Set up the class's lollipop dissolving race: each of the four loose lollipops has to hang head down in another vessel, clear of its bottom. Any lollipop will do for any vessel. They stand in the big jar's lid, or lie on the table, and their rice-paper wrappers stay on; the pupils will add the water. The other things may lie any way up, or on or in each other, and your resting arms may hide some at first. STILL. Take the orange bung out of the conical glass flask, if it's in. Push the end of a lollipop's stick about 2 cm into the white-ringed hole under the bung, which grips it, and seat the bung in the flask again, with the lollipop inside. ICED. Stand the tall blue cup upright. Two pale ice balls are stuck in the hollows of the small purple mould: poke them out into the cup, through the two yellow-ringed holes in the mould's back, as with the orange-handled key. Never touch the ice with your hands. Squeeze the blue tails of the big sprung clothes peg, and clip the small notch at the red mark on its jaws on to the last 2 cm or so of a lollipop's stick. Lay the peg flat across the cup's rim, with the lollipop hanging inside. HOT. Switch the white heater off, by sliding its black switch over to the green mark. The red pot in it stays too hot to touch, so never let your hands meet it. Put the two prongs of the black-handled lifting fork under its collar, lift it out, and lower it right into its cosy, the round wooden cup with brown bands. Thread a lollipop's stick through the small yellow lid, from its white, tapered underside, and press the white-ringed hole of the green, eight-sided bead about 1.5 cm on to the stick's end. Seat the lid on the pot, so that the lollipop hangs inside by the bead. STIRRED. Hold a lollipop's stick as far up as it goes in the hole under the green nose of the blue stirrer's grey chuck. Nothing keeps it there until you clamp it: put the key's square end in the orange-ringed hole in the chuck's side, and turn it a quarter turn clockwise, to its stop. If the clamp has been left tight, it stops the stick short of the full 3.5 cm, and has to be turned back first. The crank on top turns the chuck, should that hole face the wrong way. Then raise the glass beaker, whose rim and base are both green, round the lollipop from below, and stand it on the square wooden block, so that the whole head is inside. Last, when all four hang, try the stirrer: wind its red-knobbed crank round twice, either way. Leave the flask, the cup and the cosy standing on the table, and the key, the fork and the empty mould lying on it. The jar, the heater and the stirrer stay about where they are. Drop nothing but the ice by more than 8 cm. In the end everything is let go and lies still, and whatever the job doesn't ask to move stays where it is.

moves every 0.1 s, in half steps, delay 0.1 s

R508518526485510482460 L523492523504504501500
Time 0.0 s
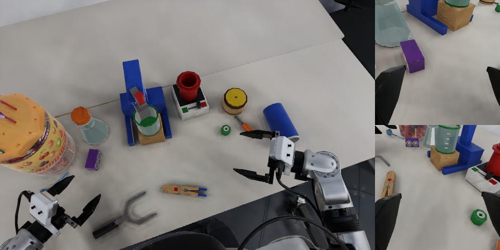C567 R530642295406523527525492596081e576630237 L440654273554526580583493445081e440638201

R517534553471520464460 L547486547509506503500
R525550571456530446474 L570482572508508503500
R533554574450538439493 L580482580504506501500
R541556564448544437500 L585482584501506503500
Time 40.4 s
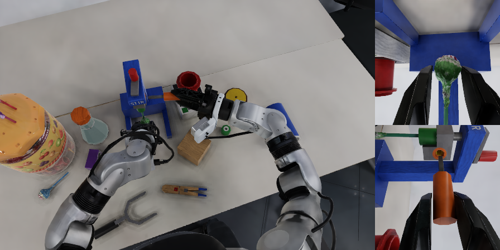C567 R492628324405499531501400500019e558628274 L471652316493567574400497494026e446626250

L501488504
L501490504
L500490506
L501490504
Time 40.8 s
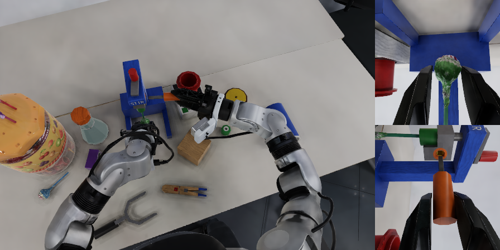C567 R492628324405499530501400501019e558628274 L471652316493567574400496494026e446626250

L501490504
L502492505
L502492505
L501492504
L501492504
L501492504
L501492504
L501494504
L501494504
L498516493493502502490
L497532486488502504490
L497532486489502502490
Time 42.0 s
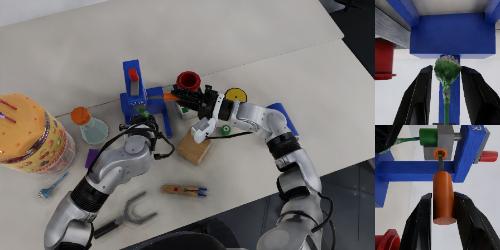C567 R492628324405499530501400501019e558628274 L471647318494563577400499493026e446625251

L498526489491500501490
L499520491493500502490
L498514493
L499506496
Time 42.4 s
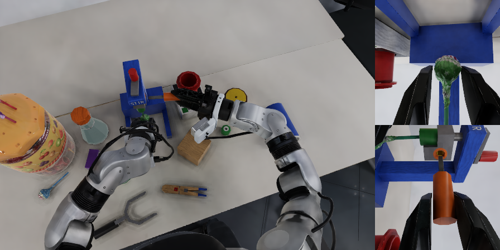C567 R492628324405499530501400501019e558628274 L471650317494566575400497494026e446625250

L499504496
hold
hold
hold
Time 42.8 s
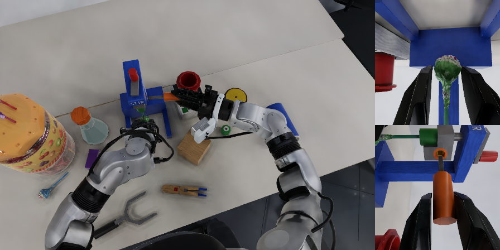C567 R492628324405499530501400501019e558628274 L471651317494567574400497494026e446626250

R496500501500502500490 L500492500
R492500499502504501490 L500484500
R492500499 L499476502
R494500498 L501470504
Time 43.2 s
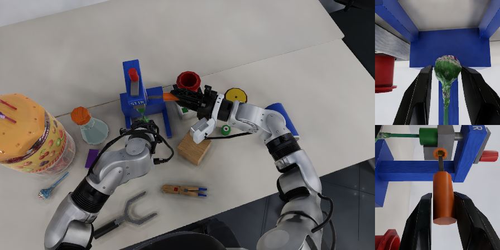C567 R491628323405499532501400500019e558628273 L471651316493568573400497494026e446625250

L502472507
L502470507505500498490
L500472506
L500472506
